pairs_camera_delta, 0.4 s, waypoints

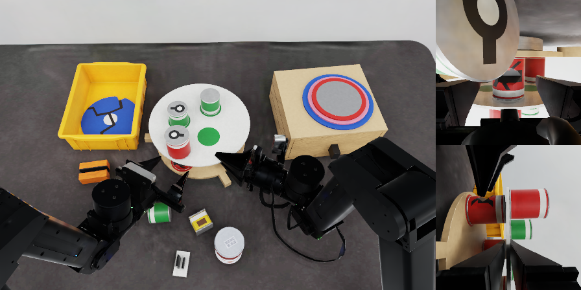R 4 25 725, -89 -38 24, 1 -55 -84, 4. L -103 51 751, 50 -54 67, -85 -45 27, 69. Camera 734, -1 -51 -86

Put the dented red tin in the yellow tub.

R: rotation rx=+0.5 ry=+0.2 rz=+0.0 grip=-4 | L: position x=+12 y=-12 z=+14 rotation rx=-0.6 ry=-0.3 rz=+0.1 grip=+1
